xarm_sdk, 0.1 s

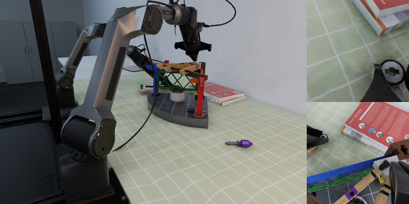R 501 17 219, 57 42 -71, 58 -81 -1, 0. L 532 246 35, 66 -41 -63, -43 -89 13, 29. Camera -46 -676 337, 42 84 -34, 89 -45 0
right.set_servo_cartesian([500.6, 17.1, 219.2, -179.1, -45.0, 34.9])
right.set_gripper_position(0)
left.set_servo_cartesian([532.1, 246.5, 34.6, 168.5, -50.4, -16.9])
left.set_gripper_position(250)

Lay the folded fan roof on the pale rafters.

right.set_servo_cartesian([496.8, 12.6, 244.2, -176.9, -44.9, 32.0])
left.set_servo_cartesian([543.5, 243.1, 85.1, 168.2, -53.8, -17.0])
left.set_gripper_position(0)
